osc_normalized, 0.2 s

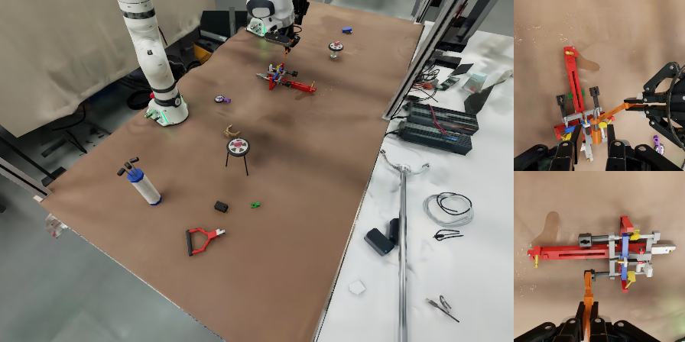R 412 -46 241, 0 42 -91, -100 -3 -1, 10. L 407 64 321, 11 -42 -90, -14 -90 40, 29. Camera 855 -1124 852, -29 49 -82, 87 49 -2

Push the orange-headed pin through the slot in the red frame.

[0.002, -0.010, 0.000, -0.003, 0.124, -0.274, 0.99, 0.000, 0.000, 0.000, 0.000, 0.000, 0.000, 0.35]
